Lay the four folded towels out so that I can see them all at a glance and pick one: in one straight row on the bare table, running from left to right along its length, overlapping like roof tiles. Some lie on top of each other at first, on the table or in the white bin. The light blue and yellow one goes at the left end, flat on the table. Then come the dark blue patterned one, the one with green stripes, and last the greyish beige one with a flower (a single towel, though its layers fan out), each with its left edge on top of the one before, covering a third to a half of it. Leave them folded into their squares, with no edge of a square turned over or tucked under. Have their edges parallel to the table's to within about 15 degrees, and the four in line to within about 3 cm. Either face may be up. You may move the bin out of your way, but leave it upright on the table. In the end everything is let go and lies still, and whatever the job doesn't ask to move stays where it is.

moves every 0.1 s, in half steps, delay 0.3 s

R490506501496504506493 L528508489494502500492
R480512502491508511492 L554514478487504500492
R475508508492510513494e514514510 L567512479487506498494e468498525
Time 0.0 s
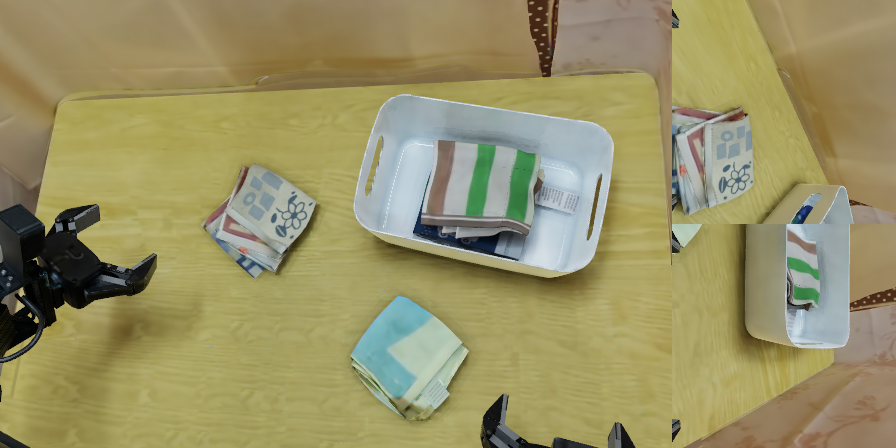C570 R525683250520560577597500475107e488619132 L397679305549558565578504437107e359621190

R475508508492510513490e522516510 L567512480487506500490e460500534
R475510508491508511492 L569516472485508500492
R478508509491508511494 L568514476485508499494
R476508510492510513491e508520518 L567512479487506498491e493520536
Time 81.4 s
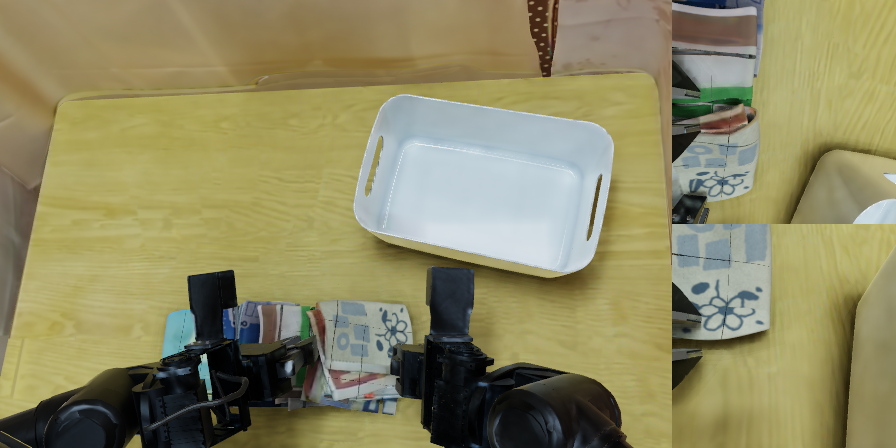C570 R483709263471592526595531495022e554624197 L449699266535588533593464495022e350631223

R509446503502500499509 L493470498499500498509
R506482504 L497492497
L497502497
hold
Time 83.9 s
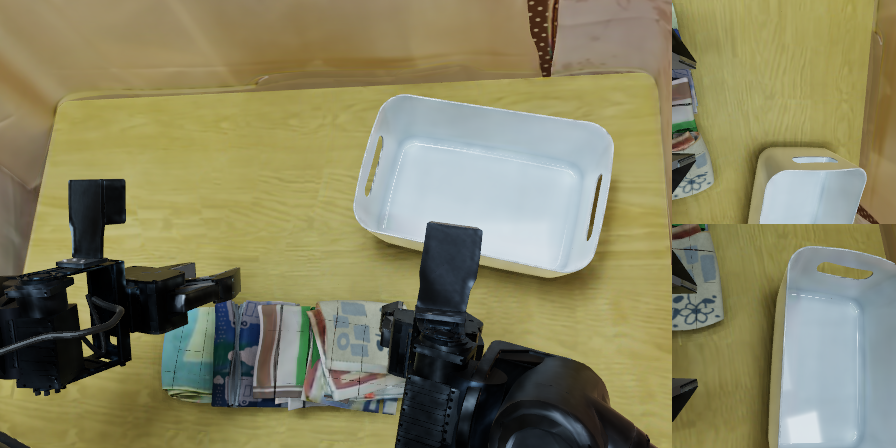C570 R492675272495592539598512482065e559618198 L431664284534586537594471480064e329607245

R503486510 L487484511
R501488508503502497500 L490488509503502501500
R502490506 L492490507
R499492504e508488512 L493492504e499500490
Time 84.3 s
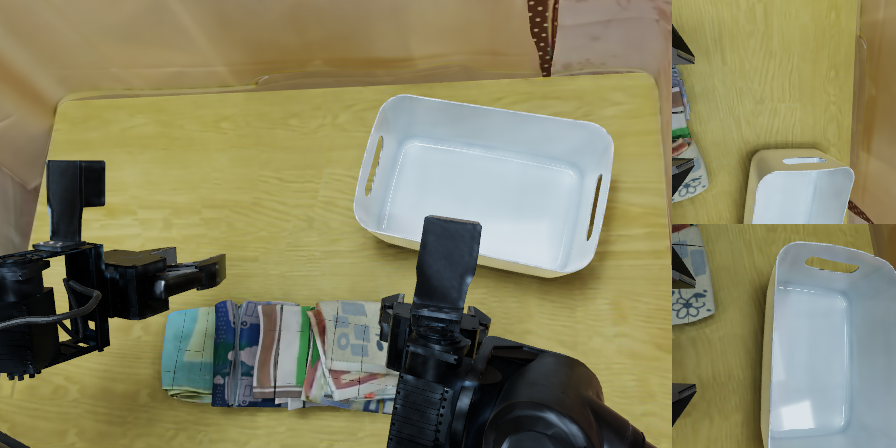C570 R493672273500591541597509480070e559618199 L428660288534586538593473477070e327601248

R501494504499502498500e509486514 L493492504501502502500e499504490
R506492504 L494492506
R503494503501502497500 L494492508
R503496503 L497496503503502501500
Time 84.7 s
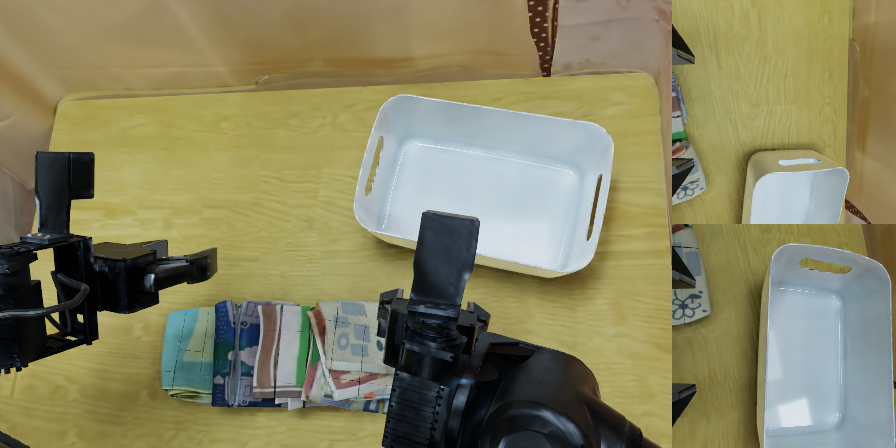C570 R493670274502591542597508478070e559618200 L426658289534586539593474476070e326598248

hold
hold
hold
hold
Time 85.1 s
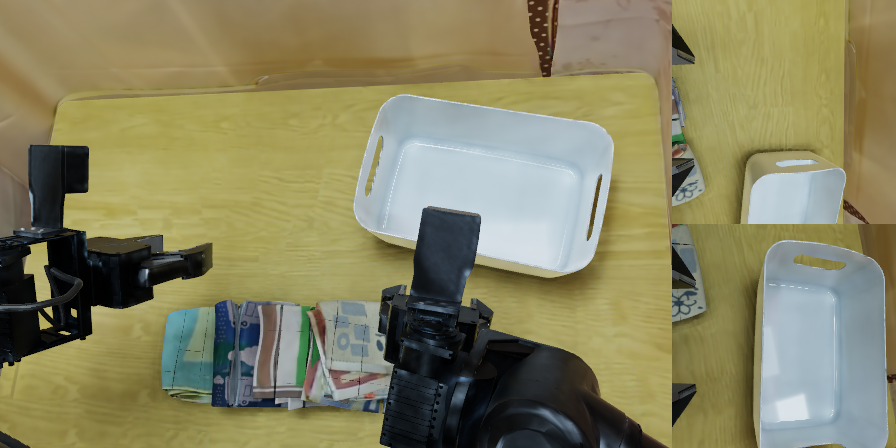C570 R494669275503591542597507478070e560617201 L426657290534586539593474475070e326598247

hold
hold
hold
hold
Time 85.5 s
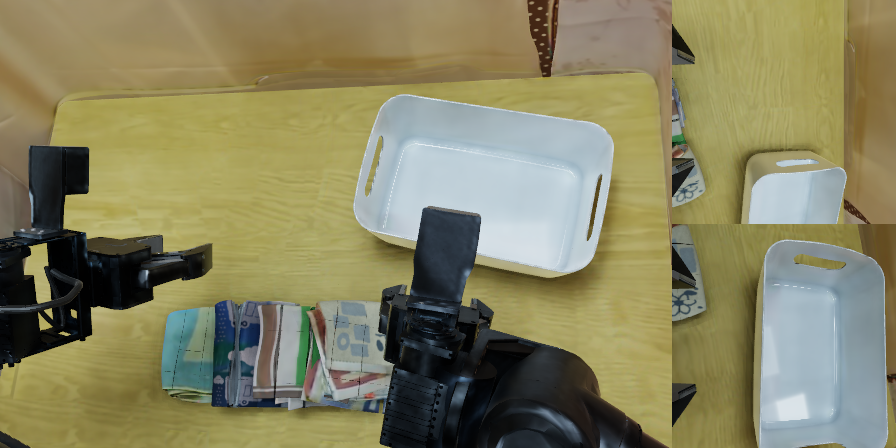C570 R494669275503591542597507477070e560617201 L425657290534586539593475475070e326598247

hold
hold
hold
hold
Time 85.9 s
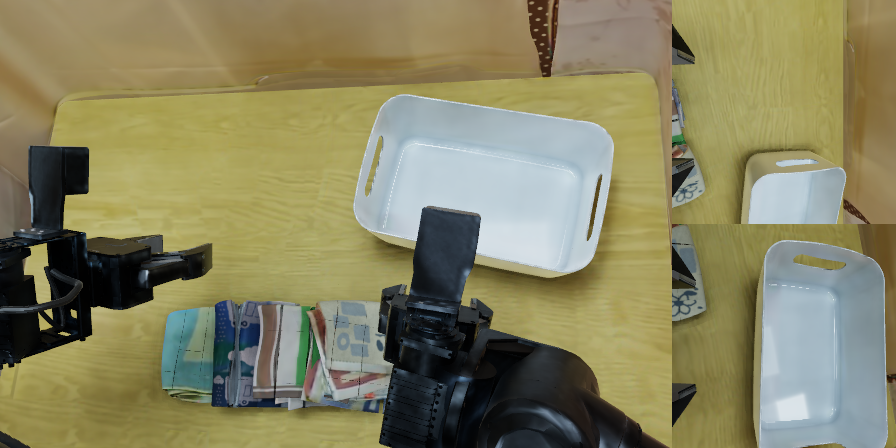C570 R494669275503591542597507477070e560617201 L425657290534585539593475475070e326598247

hold
hold
hold
hold
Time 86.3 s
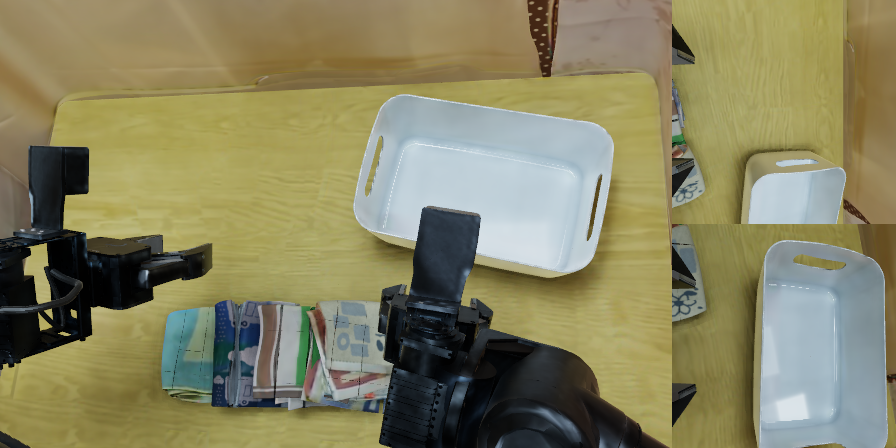C570 R494669275503591542597507477071e560617201 L425657290534585539593475475070e326598247

done
